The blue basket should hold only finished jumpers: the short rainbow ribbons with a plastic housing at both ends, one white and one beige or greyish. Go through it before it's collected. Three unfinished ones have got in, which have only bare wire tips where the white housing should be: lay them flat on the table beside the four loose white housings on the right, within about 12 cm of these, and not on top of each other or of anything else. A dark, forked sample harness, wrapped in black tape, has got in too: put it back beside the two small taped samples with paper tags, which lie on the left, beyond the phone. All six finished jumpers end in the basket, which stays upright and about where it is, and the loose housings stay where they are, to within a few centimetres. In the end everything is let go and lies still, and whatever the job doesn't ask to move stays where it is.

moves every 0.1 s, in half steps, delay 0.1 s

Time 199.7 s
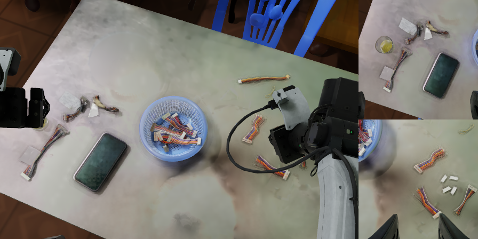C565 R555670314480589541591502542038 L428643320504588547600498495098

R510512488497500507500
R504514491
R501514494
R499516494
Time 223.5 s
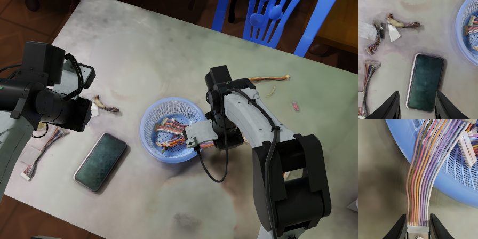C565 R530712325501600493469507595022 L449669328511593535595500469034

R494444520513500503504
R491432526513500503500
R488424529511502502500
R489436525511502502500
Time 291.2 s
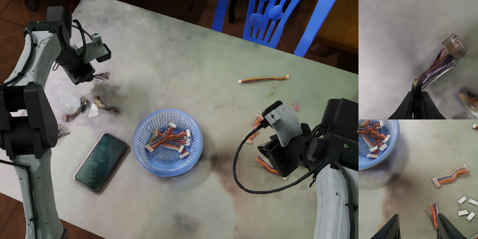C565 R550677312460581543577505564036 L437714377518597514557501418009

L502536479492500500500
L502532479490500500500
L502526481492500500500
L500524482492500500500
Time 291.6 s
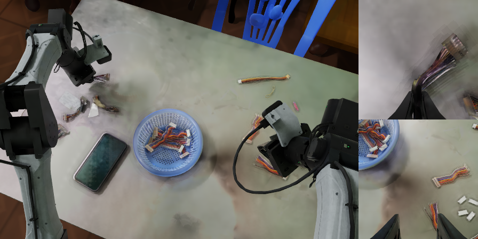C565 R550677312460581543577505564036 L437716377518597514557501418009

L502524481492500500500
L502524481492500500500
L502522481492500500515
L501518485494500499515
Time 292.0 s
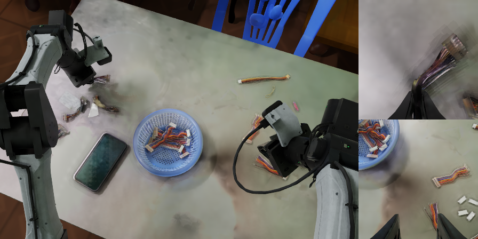C565 R550677312460581543577505564036 L437717376518597513557500418011

L500510492496500499509
L501506496
hold
hold
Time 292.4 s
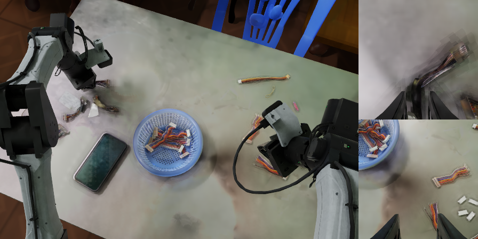C565 R550677312460581543577505564036 L437719375519598511557499418023

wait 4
R493504497498502498500 L499470506504500501500
R485508495498506498500 L498440513509500502500
R480510492497510496500 L496412521515500501500
R483510489496510499500 L496410531519500502500
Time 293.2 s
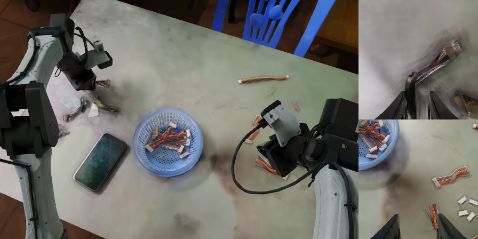C565 R549677312460581543577504564036 L437718374519598509557496418023

R472518485493520497500 L497396525519500502500
R458528482491528496500 L497380515517500503500
R445534472487534497500 L495362515517500503500
R469526480487534498500 L494378520521500502500
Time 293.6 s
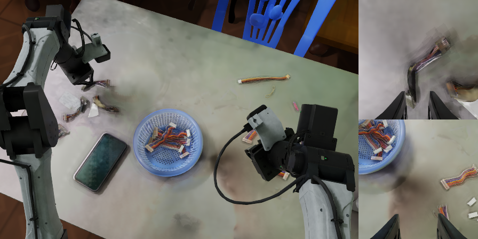C565 R541680310464583543579503561036 L437710373519598508557495418023

R469530480487540497500 L489392508521500502500
R457536480487544495500 L489410484513500502500
R452536475487546495500 L489410474509500502500
R457538478487554495500 L492422483511500502500
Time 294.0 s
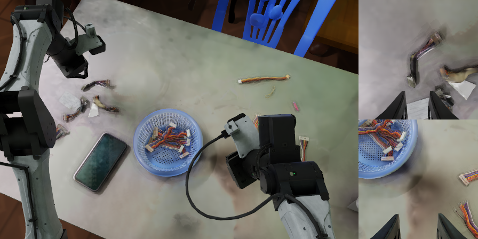C565 R531684306470586542585504552036 L436700372519598509558496419023

R457538480489560494500 L497444495511502502500
R460538482491558494500 L498462498509502502500
R460540484491560494500 L500470498506502501500
R456540484491560494500 L500472498506500501500
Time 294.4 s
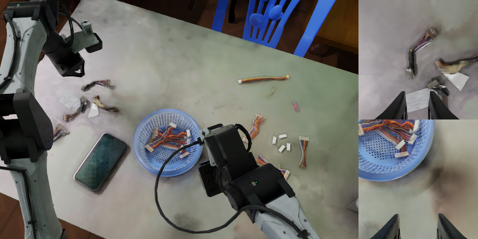C565 R520689301480590539593504537036 L435696371519598510558497418023

R455534489493558495500 L500474500
R450528494497558496500 L500478498
R442518497500556500500 L499482496502500502500
R445514499502550502500 L500480498
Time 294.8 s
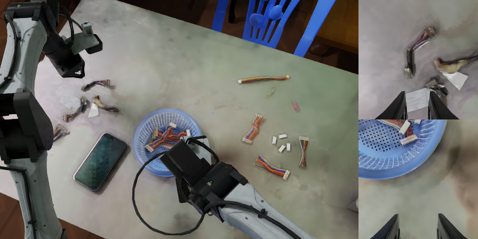C565 R510698296493594534599501517036 L435697371519598509558496418023

R444520503502546502500 L498476502506500501500
R440526508502542502500 L499476504506500501500
R449520510504534501500 L498476502506500501500
R450520516507528503500 L499476504506500501500
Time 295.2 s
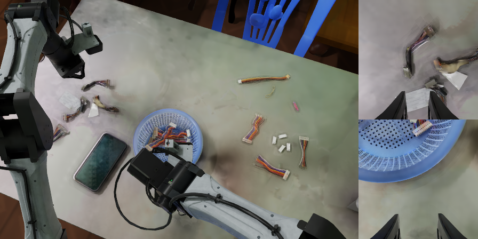C565 R501704294501595530600499499036 L435697370519598509558496418023

R449516521509524504500 L499476504506500501500
R451520520507520505500 L499476504506500501500
R465512517507516503500 L499476504506500501500
R473512518509512502500 L499478504506500501500
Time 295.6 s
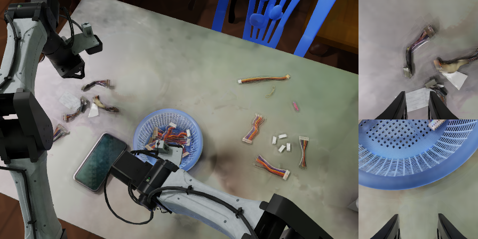C565 R494709295503596529599500489036 L435697370519598509558496418023

R475512517509508502500 L501478506506500501500
R479514517508506500500 L501478504506500501500
R483512516506506499500 L501484504
R483508516508506500500 L500492502
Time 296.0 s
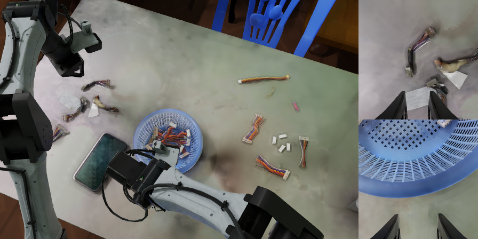C565 R492712296504596529599500486036 L435695371519598511558498418023

R485502515508504500500
R489504515508504500500
R491506514508504500500
R493510516508504498500
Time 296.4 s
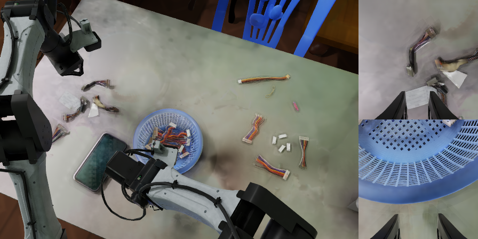C565 R491714297503596529599501485036 L435694371519598512558499418023

R497508513505502497500
R498504511505502497500
R498500511506502499500
R498498511508502498500
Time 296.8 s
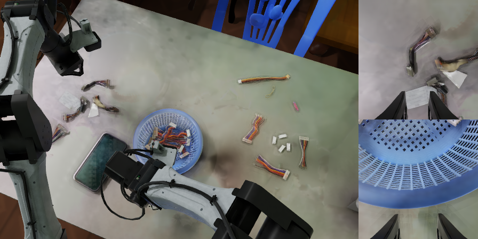C565 R490715297503596529599501485036 L435694371519598512558499418023

R498498509508502498500
R498498509506502499500
R500498508506502499500
R499500506
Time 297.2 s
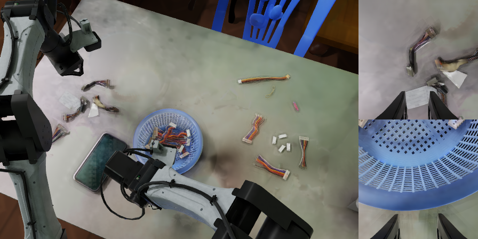C565 R490715298503595530599501484036 L435694371519598512558499418023

R499500504
hold
hold
hold
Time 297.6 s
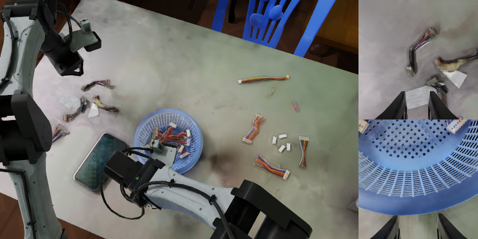C565 R490715299504595532599501484036 L435694371519598512558499418023

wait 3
R496498503
R493498506
R490496512
R489494518
R495494526
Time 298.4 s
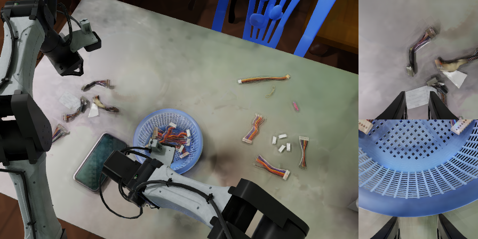C565 R489715299504595532599501484036 L435694371519598512558499418023

R499496527
R506496531
R508496531
R506496531
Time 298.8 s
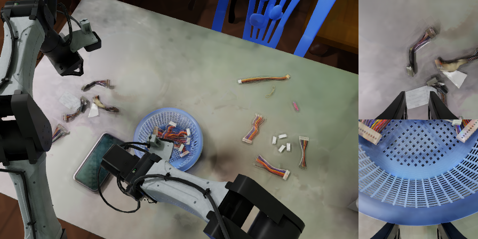C565 R488715303504594533599502483036 L435694371519598512558499418023

R506498529
R503498524
R502498522
R500496522
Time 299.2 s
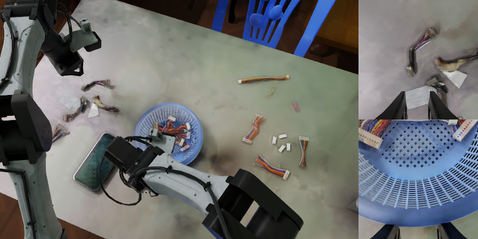C565 R489715306505594533599501483036 L435694371519598512558499418023

R502496522
R502496520
R501498516
R498498513
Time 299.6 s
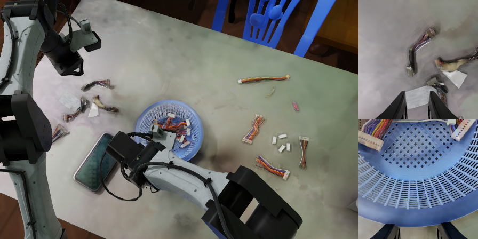C565 R490715308505594533599501483036 L435694371519598512558499418023

R498498509
R500498508
R500498508
R500498508
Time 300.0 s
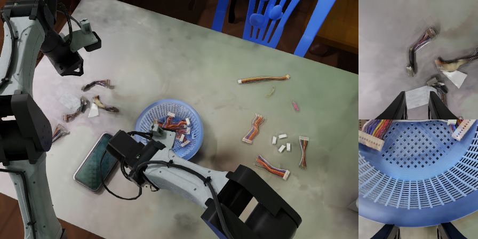C565 R490715309505594533599501483036 L435694371519598512558499418023

R499498504
hold
hold
hold
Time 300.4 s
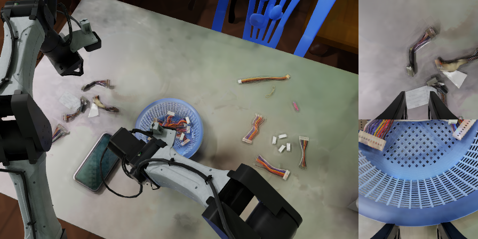C565 R490715310504595532599501484036 L435694371519598512558499418023

R498496490
R496492480
R501468467
R510444457
R521416453502500502500
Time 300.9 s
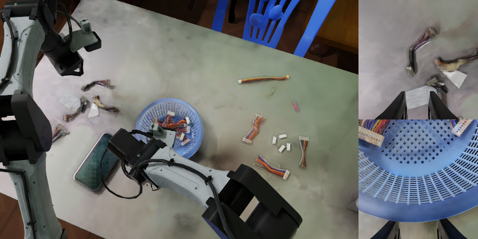C565 R491714308505595530599499485036 L435694371519598512558499418023

R527400460506498507500
R544404467508490509500
R558414466506482507500
R566442464502476502500
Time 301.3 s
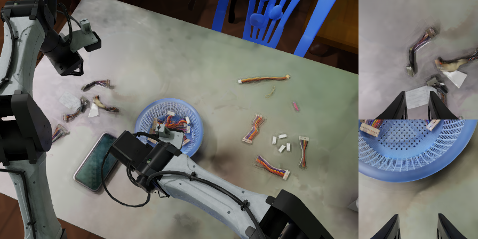C565 R495699302502595532599503488036 L435694371519598512558499418023

R567472468497476496500
R557492470494478493500
R549498472494482493500
R541498473497484495500
